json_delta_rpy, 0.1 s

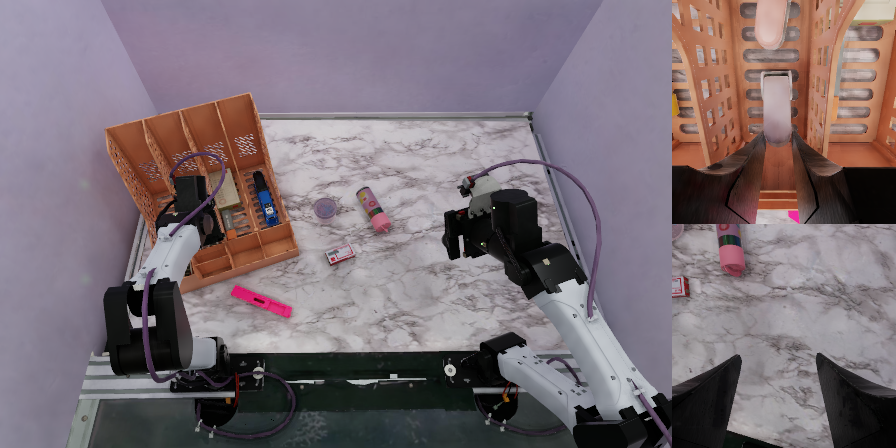R 245 -220 202, 72 24 -65, 32 -95 0, 67. L 312 349 64, 50 19 -84, 33 -94 -1, 22. Camera -146 58 961, 48 -2 -88, -2 -100 2

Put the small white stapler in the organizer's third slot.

{"left": {"position": {"x": 0.4, "y": -0.2, "z": -0.2}, "rotation": {"roll": -0.4, "pitch": 0.0, "yaw": -0.2}, "grip": 0.00}}
